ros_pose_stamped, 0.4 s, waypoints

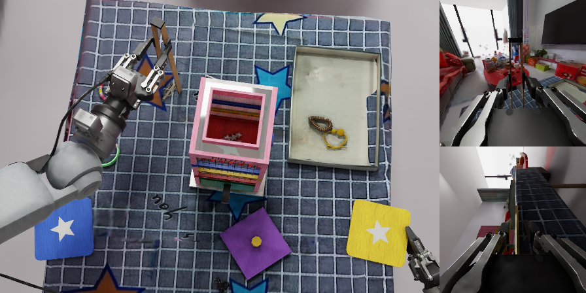R 276 -410 1, 89 45 0, 0 1 -100, 30. L 591 140 249, 89 -43 -11, -44 -90 0, 33. Camera 137 3 1155, 27 1 -96, 4 -100 0
right_pose: {position: {x: 0.2760, y: -0.4095, z: 0.0011}, orientation: {x: -0.600, y: 0.371, z: -0.370, w: 0.604}}
right_gripper: {position: 0.0303}
left_pose: {position: {x: 0.5913, y: 0.1397, z: 0.2485}, orientation: {x: 0.726, y: -0.165, z: 0.651, w: 0.150}}
left_gripper: {position: 0.0334}

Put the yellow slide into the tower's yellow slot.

right_pose: {position: {x: 0.2883, y: -0.4061, z: 0.0020}, orientation: {x: -0.598, y: 0.373, z: -0.374, w: 0.603}}
right_gripper: {position: 0.0300}
left_pose: {position: {x: 0.5911, y: 0.1396, z: 0.2426}, orientation: {x: 0.726, y: -0.166, z: 0.650, w: 0.150}}
left_gripper: {position: 0.0312}
